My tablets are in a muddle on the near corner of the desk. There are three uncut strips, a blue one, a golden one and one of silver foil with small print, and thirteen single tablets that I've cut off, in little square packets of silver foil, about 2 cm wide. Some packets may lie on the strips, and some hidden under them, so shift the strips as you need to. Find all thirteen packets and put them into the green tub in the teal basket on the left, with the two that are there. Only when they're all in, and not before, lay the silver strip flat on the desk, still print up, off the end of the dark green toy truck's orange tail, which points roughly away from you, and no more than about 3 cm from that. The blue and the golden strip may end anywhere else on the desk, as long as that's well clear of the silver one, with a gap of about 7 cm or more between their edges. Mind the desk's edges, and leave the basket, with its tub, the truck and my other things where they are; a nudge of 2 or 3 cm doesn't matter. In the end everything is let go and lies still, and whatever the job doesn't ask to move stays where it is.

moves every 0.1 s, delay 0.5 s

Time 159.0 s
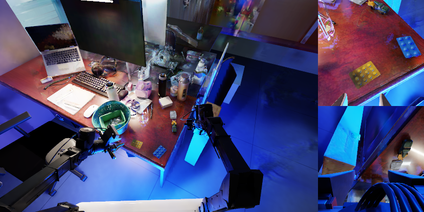C548 R552673366501583555400502500059 L452673344570553547557498418031

hold
hold
hold
hold
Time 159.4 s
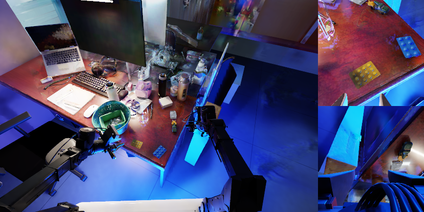C548 R553672364501583555400501499059 L452673344570553547557498418031

hold
hold
hold
hold
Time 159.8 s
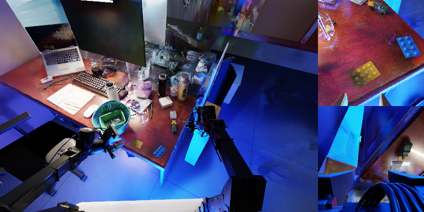C548 R553672364501583555400501499059 L452673344570553547557498418031

hold
hold
